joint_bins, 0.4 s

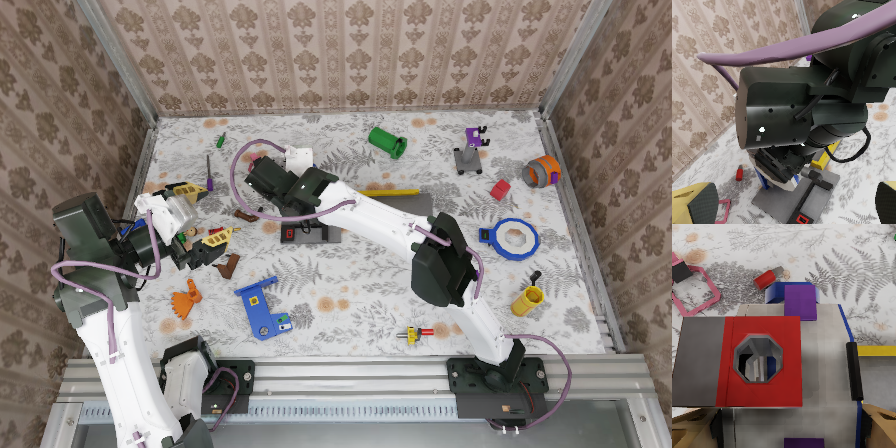R joints 58 129 122 -55 37 47, 371 95 171, 71 0 -71, 1 -100 1, 56. L joints 24 44 66 -59 69 51, 195 218 361, 62 -75 -24, -78 -57 -26, 72. Camera -158 1 948, 49 3 -87, 0 -100 -3

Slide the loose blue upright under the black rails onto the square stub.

128 128 128 128 128 128 42 79 129 131 113 97 175 199
